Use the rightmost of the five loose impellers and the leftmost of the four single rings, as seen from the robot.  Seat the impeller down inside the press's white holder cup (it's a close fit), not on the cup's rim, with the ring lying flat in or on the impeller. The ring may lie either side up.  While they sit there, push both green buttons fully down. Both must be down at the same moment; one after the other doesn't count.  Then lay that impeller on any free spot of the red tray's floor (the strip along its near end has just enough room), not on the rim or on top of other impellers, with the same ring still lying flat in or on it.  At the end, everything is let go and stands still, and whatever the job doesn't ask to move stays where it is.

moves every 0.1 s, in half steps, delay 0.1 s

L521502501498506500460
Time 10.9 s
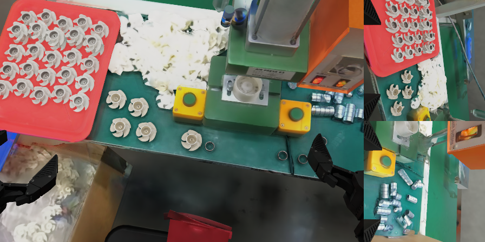C573 R575661296502556583600502496108e589644166 L430665294535557575591500458108e413623162

L542506502496512501460
L582508506493526504460e426488540
L611512506491534506460e402496569
L630514501490540509460
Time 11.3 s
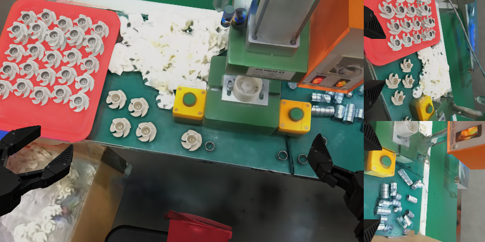C573 R575661296502556583600502496108e589644166 L441667294542561568585500447068e405623169

L639514503489542507467
L642508507492544508480
L640508507494544510492
L643508509494544510500
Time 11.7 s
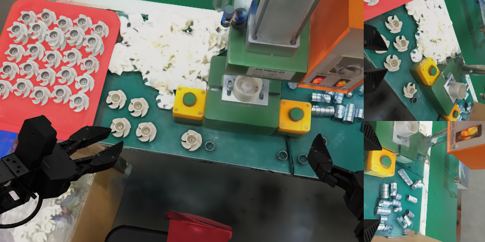C573 R575661296502556583600502496108e589644166 L468671295555569548566499425031e390631196

L639512510494542510500
L637510512497542511500e541528708
L637510510497542513500e565514698
L613510512499536513500
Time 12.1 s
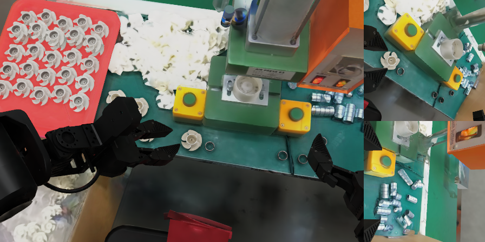C573 R575661296502556583600502496108e589644166 L497675295561575526541499409030e393639234

L599506508498530509500
L571522504498522509500
L552534503500516506500
L525538500499508502500e503484526
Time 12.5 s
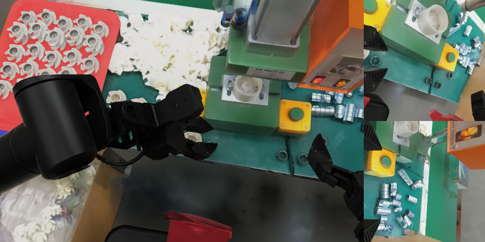C573 R575661296502556583600502496108e589644166 L514678297559579514523500403030e405639257

L508534498e490486509
L495522503
L498508500
hold
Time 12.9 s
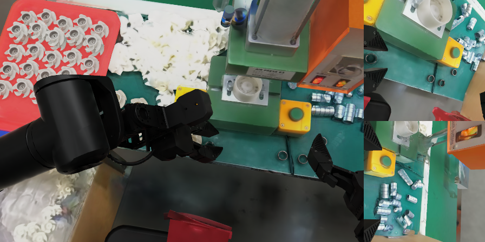C573 R575661296502556583600502496108e589644166 L517683296559580512520499402030e405638260

L499502504
hold
hold
hold
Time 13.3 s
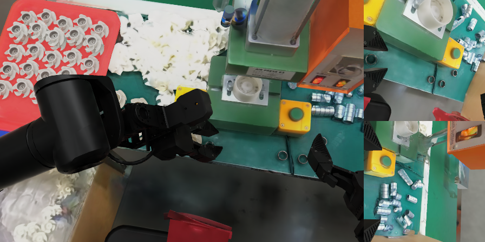C573 R575661296502556583600502496108e589644166 L517683296559580512521499402030e405638260

hold
L498510500
L496522501
L497530497
L499528494
L499522496
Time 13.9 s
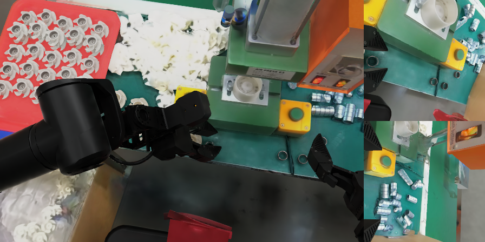C573 R575661296502556583600502496108e589644166 L516687297559579513521500402030e404637259

L499518496
L499512496
L499508496
L500504498
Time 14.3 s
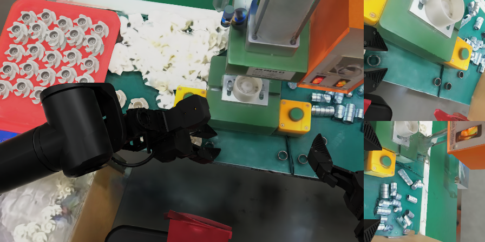C573 R575661296502556583600502496108e589644166 L516690297559580512521500402030e404638258

hold
hold
hold
L500502498500500500470
L500502498500500500470
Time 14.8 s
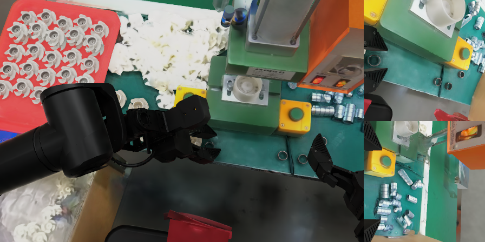C573 R575661296502556583600502496108e589644166 L516690297559580512521500402026e404638258

L500500500500500500480
L500500500500500500482
L500500500500500500482
L500500500500500500482
L500480500
L500462500
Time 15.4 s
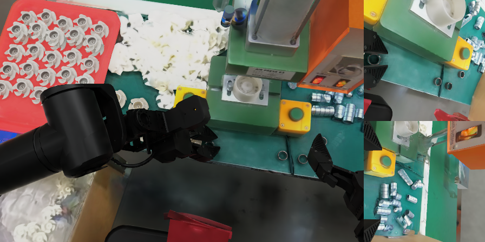C573 R575661296502556583600502496108e589644166 L516690296559580512521499402020e404638258

L498446507502498500490
L494444508502494500490
L477462514504482499490
L461482518501474498490
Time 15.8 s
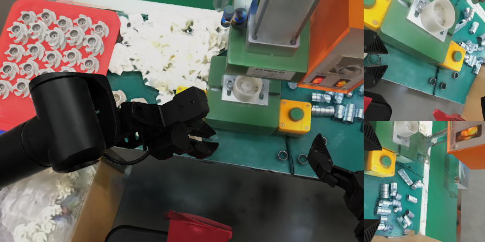C573 R575661296502556583600502496108e589644166 L514682297558580515525500403020e405638259

L457498511500476498490e476506465
L464502511500478500490e477498473
L478512510500486502490
L491520504
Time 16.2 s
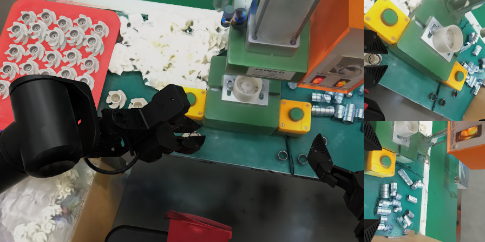C573 R575661296502556583600502496108e589644166 L507681300555580524540500408020e402640252

L498514500e485488498
L499506496e488490501
hold
hold
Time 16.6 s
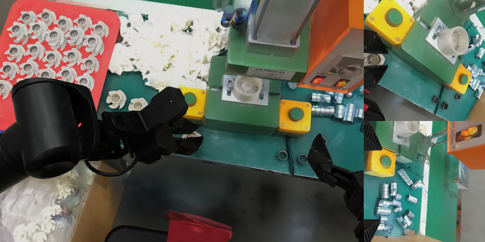C573 R575661296502556583600502496108e589644166 L506683300555580524541500409020e400639252

hold
L500502502
L500504502
L498506500
L500506500e485484506
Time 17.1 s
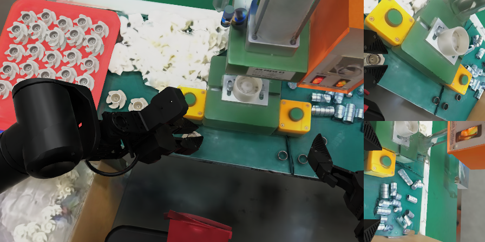C573 R575661296502556583600502496108e589644166 L506684300555580525541500409020e400638252

L500506500e486482508
L499506502
L500506500
L500508500
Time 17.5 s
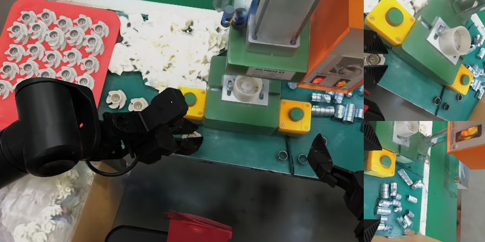C573 R575661296502556583600502496108e589644166 L506685300555580525541500409020e398636253

L500506498
L497506497e492492500
L497506497e492492500
L497506497
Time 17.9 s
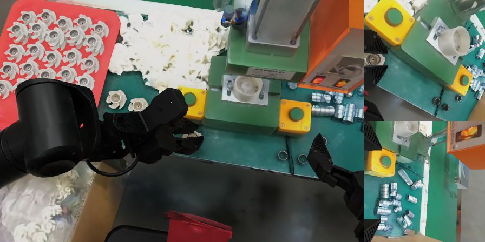C573 R575661296502556583600502496108e589644166 L506685300555580525541500409020e398636253

hold
hold
hold
L500498500500500498514
L500500500500500498514
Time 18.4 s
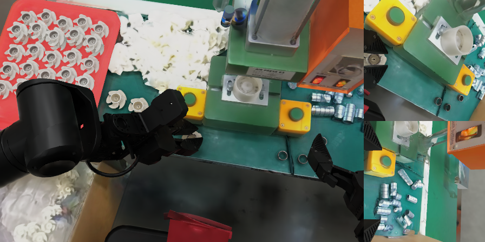C573 R575661296502556583600502496108e589644166 L506686300555580525541500409020e397635253

L498502500500500500512
L500502500500500500505
hold
hold
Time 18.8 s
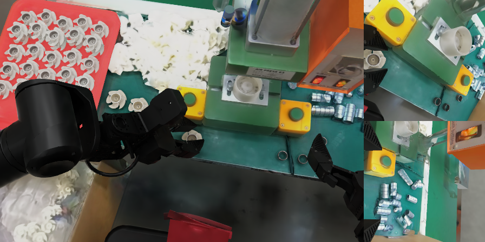C573 R575661296502556583600502496108e589644166 L506686300555580525541500409032e397635253

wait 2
L500486498
L500472498501498498500
L501472504509492487500
L498488500513488478500
L492502492515482469500
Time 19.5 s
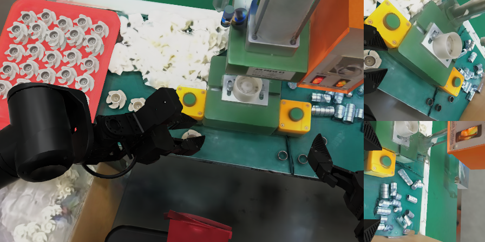C573 R575661296502556583600502496108e589644166 L506681302559575531545501411032e394634249

L492502486518478464500
L491510480515482471500
L493510481511486477500
L493520489505490486500
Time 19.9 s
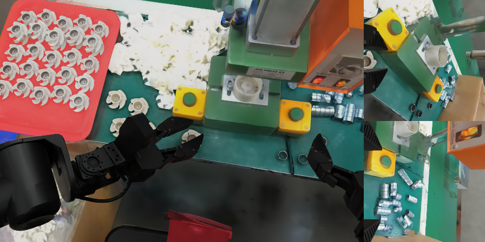C573 R575661296502556583600502496108e589644166 L506680301569554548557501418032e384631233

L496528491503494495500
L499516496
L501506498
hold
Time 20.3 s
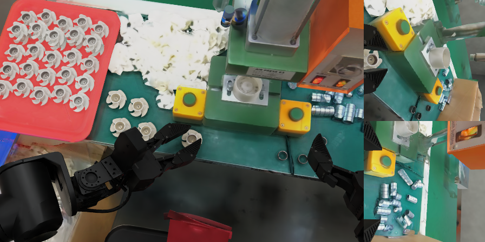C573 R575661296502556583600502496108e589644166 L505684300569550552560500420032e384631229

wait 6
L500506500500506500500
L500512498500510500500
L496514501500506500500
L498514500
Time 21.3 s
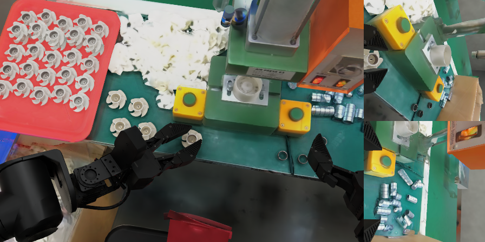C573 R575661296502556583600502496108e589644166 L505685300571550549557500418032e384631229

L500510500
L502504500
hold
hold
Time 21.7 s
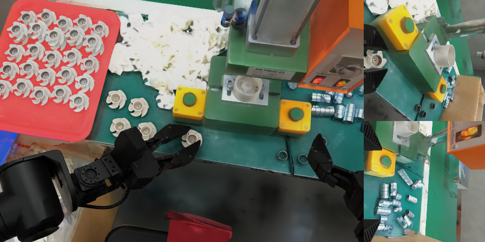C573 R575661296502556583600502496108e589644166 L505687300571550549557500418032e385632229

hold
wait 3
L500500500500500500468
L500500500500500500468
L500500500500500500476
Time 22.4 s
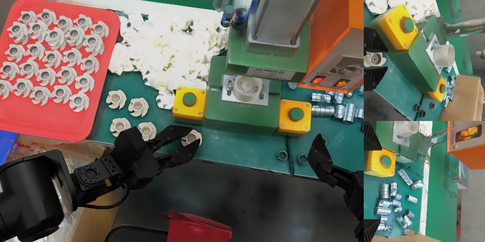C573 R575661296502556583600502496108e589644166 L505687300572550549556500417025e384632229

L500500500500500500476
L500500500500500500476
L500478500500502500490
L500458500500504500490
L501422504502508500490
L503400505502512500490
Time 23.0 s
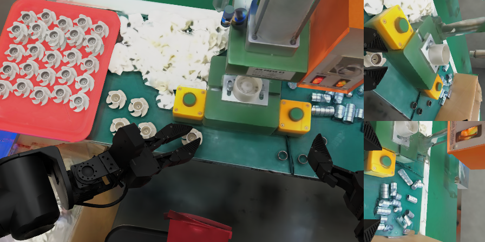C573 R575661296502556583600502496108e589644166 L505681300573550547555499416025e383630231

L523398527504516499490
L540412543504518501490e529524550
L561428567504520499490e564554570
L574440580504522499490
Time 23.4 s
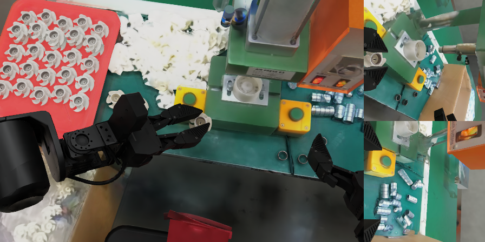C573 R575661296502556583600502496108e589644166 L511665305578551537544499410025e386628241

L582462584502516500490
L586472577502512500490
L574488555
L558498541
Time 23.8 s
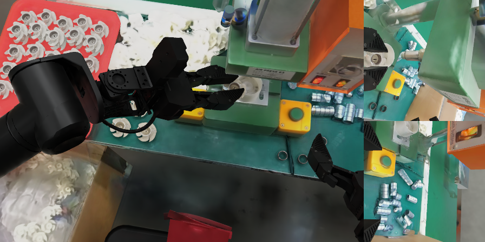C573 R575661296502556583600502496108e589644166 L527657319582550529533499406025e403637257

L534510520
L517516508
L505512503
L502504500
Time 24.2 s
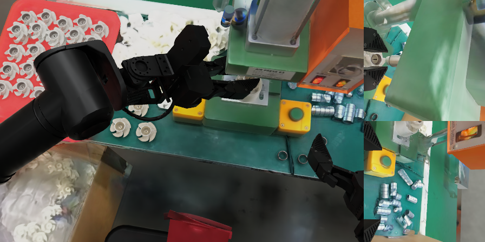C573 R575661296502556583600502496108e589644166 L534659324582550529533500406025e410639262

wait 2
L500502500
L502506500
L501508498
L500508498
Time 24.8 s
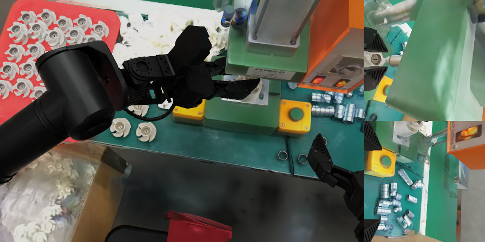C573 R575661296502556583600502496108e589644166 L534660324582550529533500406025e410639262

L500508498
L500510498
L500512498
L498514499
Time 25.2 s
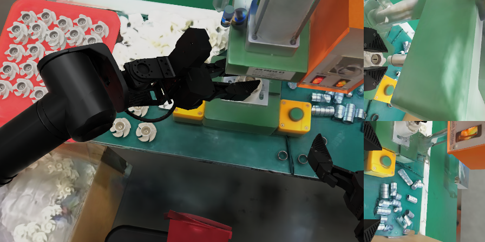C573 R575661296502556583600502496108e589644166 L534661324582550529533500406025e410639262

L498514499
L498516499
L498512500
L498510499
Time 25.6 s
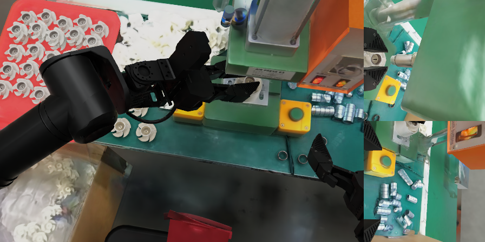C573 R575661296502556583600502496108e589644166 L534663324582549529533500406025e410640261

L498506499
L498506499
L498504500
L498504500
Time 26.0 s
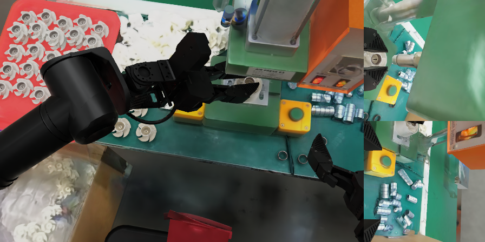C573 R575661296502556583600502496108e589644166 L534664324582550529533500406025e410640261

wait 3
R490504511500500500460 L498502499500500500514
R480508520500500498460 L498502499500500500507
R474512527500500498460 L498486499500500500505
R471512530500500500460 L498470499
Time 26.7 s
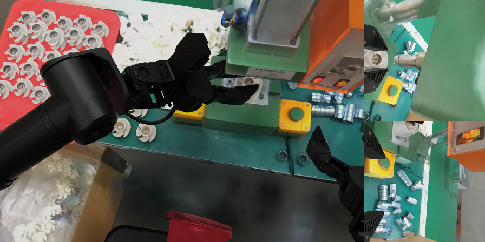C573 R573662298503556582600501496080e589645170 L534664323582550528533499406032e409639261

R469514531500498500460e505514536 L478472495
R469514531500498500460e507510535 L458486488
R471514530500498500460 L431506483500498500469
R469512531502500500465 L416516478500500500469
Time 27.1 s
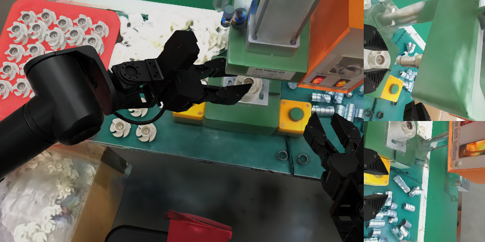C573 R568665304503557582600501496029e589649177 L528660322582550529533500406027e404637259

R471512530501500498478 L407534485500500502478
R466514529500498500492 L407542493
R475522525 L425546497e459484453
R480530520 L440546501e475494461
